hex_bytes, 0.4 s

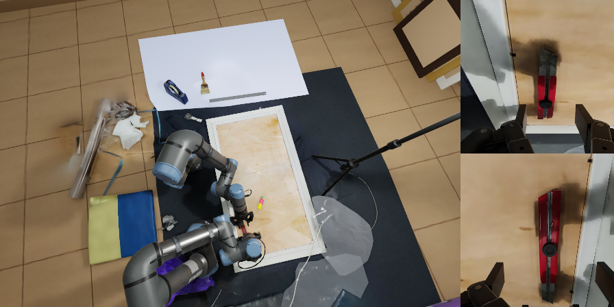R 97 1347 -110, -3 100 9, -97 0 -25, 88. L 80 1353 -51, 15 79 -59, 97 0 25, 50. Camera 1435, 0 96 28, 100 0 0

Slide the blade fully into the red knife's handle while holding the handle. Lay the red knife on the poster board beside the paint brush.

7E982A8ED80080080074E8077E78C38008008006DF
